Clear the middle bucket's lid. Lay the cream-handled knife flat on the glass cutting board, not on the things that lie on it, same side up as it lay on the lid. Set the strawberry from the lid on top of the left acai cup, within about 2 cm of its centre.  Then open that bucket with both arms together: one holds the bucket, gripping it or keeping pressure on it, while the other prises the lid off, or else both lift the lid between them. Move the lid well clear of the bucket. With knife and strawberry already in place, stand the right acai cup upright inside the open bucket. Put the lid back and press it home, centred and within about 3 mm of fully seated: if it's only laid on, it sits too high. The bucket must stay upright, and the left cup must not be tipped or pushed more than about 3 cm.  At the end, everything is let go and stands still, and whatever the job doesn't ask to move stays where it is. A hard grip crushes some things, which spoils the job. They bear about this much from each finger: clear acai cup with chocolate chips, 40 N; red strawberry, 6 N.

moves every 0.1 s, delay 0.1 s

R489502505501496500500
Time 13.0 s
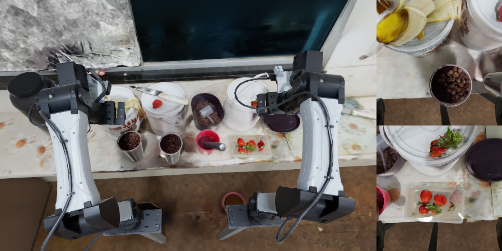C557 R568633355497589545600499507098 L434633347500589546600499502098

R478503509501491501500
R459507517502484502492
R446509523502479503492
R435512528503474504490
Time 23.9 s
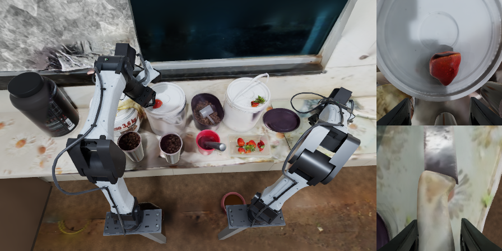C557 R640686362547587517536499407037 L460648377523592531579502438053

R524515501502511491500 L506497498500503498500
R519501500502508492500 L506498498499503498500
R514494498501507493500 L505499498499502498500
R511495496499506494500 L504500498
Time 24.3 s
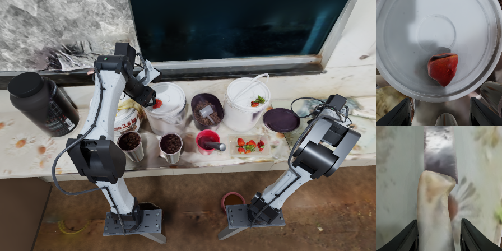C557 R643691364550585518531501405037 L461647377524592532577501437053

R509496495498505495500 L502501499
R508497494498505495500 L501502499
R507497495498504496500
R505499497498503497500
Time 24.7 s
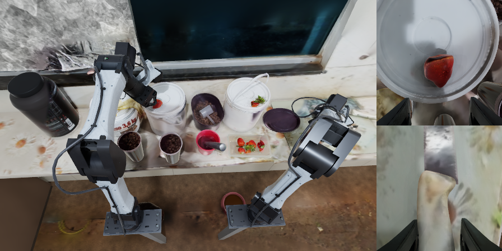C557 R645690363553583516528501404037 L462647377526592531577500436053

R503500498
hold
hold
R500498502
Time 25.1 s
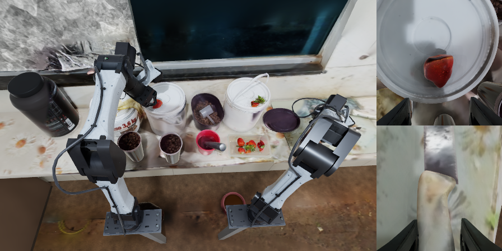C557 R646691362555582513526498403037 L462647377526592531577500436053

R499498502
R499498502
R500499502
hold
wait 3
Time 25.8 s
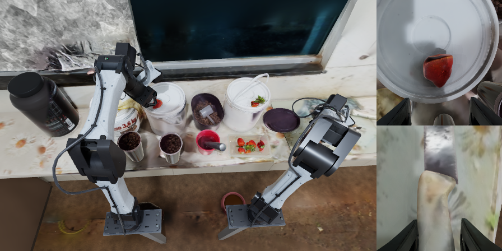C557 R646690362555582513526498403037 L462647377526592530577500436053

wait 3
R499510500 L502507504
R499520500 L505515508500502500500
R499527500 L508522511
R497531498 L509525514501503500500
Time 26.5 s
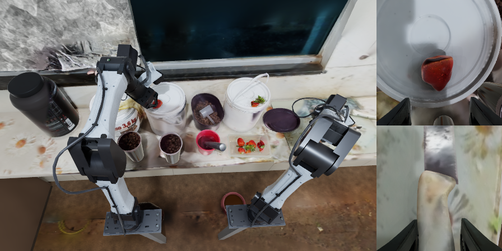C557 R647692363556582514526499403037 L463651377526592529576499435053

R496528497 L508522514502502500500
R497523498 L507518513503501500500
R498514498 L506513513503501500500
R498510498 L506512512503500500500
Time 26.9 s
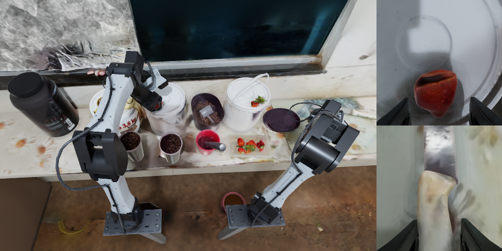C557 R647699363555582513526498403037 L466659380527592528575499433053

R497508497500500500522 L503508509
R496508496500500501522 L501505506
R495509495499500501513 L499501504501499500477
R494511493 L499500504501499500477
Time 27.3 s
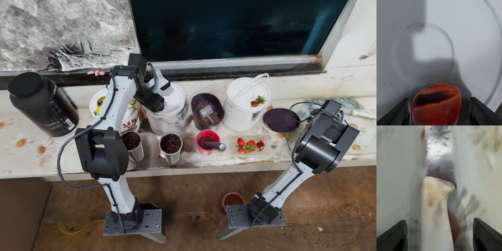C557 R647699364557581515526500403058 L467661382527592529574499433047

R494509494 L499500502501499500488
R496505496 L499500502
R499492499
R499481499
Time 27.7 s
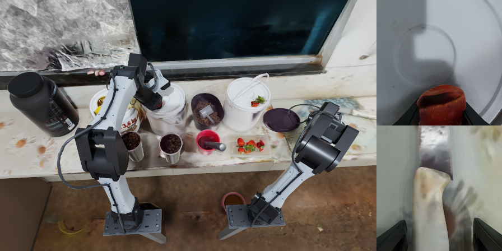C557 R646701362556582514526499403058 L467662382527592530574500433031

R499464499
R501446501
R503437503 L498488498
R502438502503500498500 L498477497
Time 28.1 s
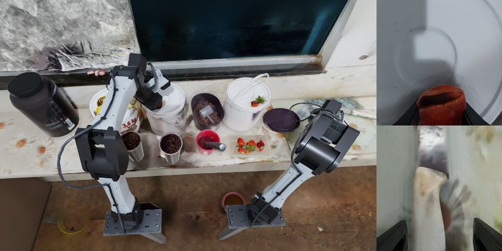C557 R647693363555582513526498403058 L467662382527591530574500433031

R498460498 L498466495
R496479495 L498460494
R495488495 L498474492
R497488498 L499489491496500501500
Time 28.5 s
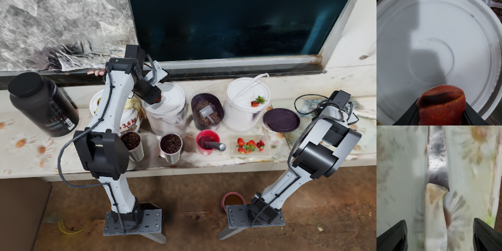C557 R647686363555582514526498403058 L467651383527590534574502433031

R498486500 L499501491495500501500
R499486500 L499501494496500501500
R500485501 L499498497
R501486502 L499496498
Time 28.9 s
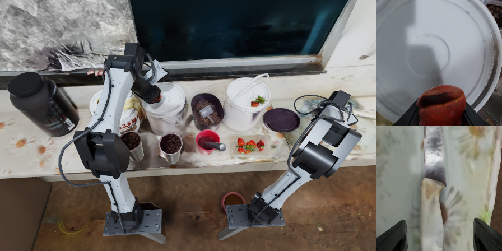C557 R646686362554583512526497403058 L466651381527592530575500433031

R501490503 L499496499
R500497502 L499498500
R499502500
R499503500
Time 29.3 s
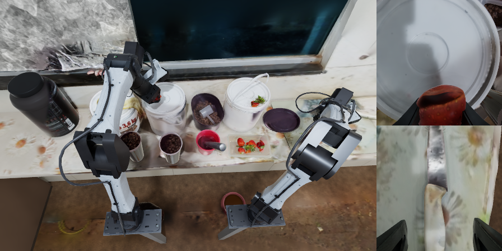C557 R646682362556582514526499403058 L466650381526592530575500433031

R500503500
R500503500
R500503500
R500502500
R500502500
R500502500
R500502500
R500502500
R500502500
R500502500
R500502500
R500502500
R500502500
R500502500
hold
R492492498499498501500 L493501490
R484483497499495501500 L486502481
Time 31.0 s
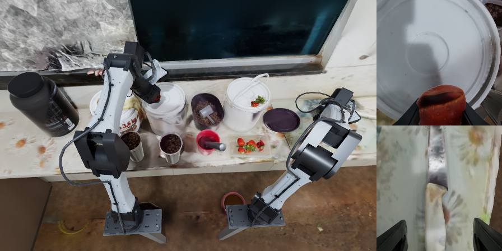C557 R646682362555582514526499404058 L466650381526592529575500433031

R469465494499490501500 L474505464
R456446492501485501500 L464500453
R439437491501480501500 L460496446504501499500
R429442489499477502500 L462496446505502498500
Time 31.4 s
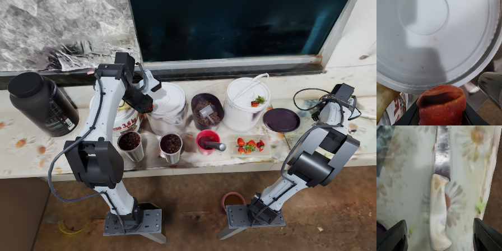C557 R639671362554582520534501406058 L457654370524593527576499435031

R420458489496476504500 L466502446504504498500
R415471489493476505500 L468508447502505498500
R412482490493477505500 L477520457501505498500
R411487490493478505500 L486530466501505497500
